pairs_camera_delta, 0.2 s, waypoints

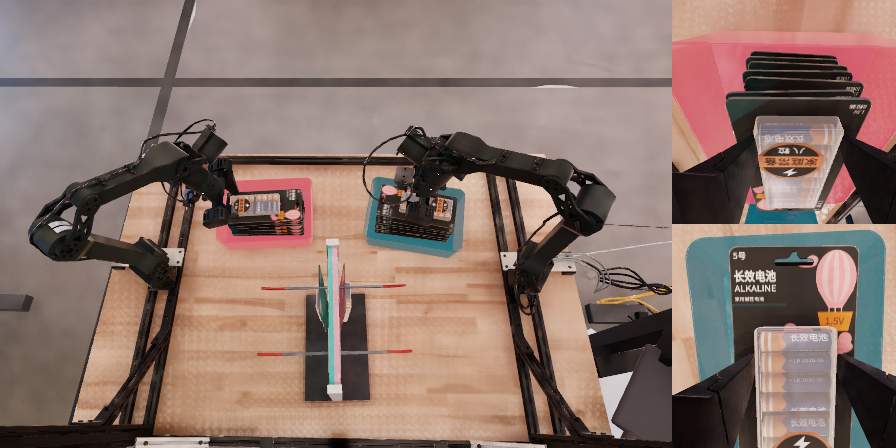R 193 -57 1023, -21 36 91, 22 -89 41, 56. L -259 -51 1048, 37 37 85, -6 -91 42, 56. Camera 1026, -1 -42 -91

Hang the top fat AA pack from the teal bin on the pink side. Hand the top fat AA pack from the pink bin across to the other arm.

R: position x=-1 y=-7 z=-13 rotation rx=+0.2 ry=-0.1 rz=+0.2 grip=-41 | L: position x=-1 y=-4 z=-9 rotation rx=-0.1 ry=+0.0 rz=+0.0 grip=-41
